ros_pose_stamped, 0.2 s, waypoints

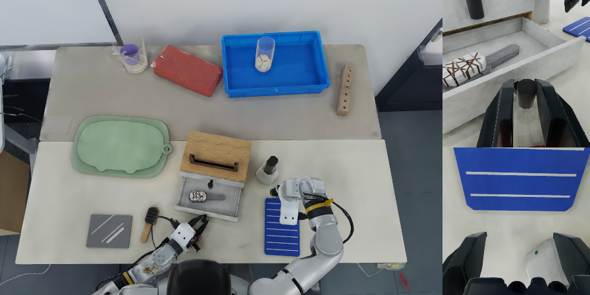R 301 -229 41, 17 -1 -98, 4 100 0, 59. L 217 17 47, 71 -66 -26, -68 -73 -1, 16. Camera 56 -44 1085, 35 1 -94, 1 -100 -1
right_pose: {position: {x: 0.3007, y: -0.2288, z: 0.0409}, orientation: {x: 0.022, y: 0.996, z: -0.002, w: 0.088}}
right_gripper: {position: 0.0591}
left_pose: {position: {x: 0.2171, y: 0.0167, z: 0.0467}, orientation: {x: 0.736, y: -0.293, z: 0.569, w: 0.218}}
left_gripper: {position: 0.0162}

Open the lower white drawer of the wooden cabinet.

right_pose: {position: {x: 0.3007, y: -0.2291, z: 0.0409}, orientation: {x: 0.021, y: 0.996, z: -0.006, w: 0.089}}
right_gripper: {position: 0.0601}
left_pose: {position: {x: 0.1970, y: 0.0179, z: 0.0468}, orientation: {x: 0.733, y: -0.305, z: 0.562, w: 0.231}}
left_gripper: {position: 0.0110}
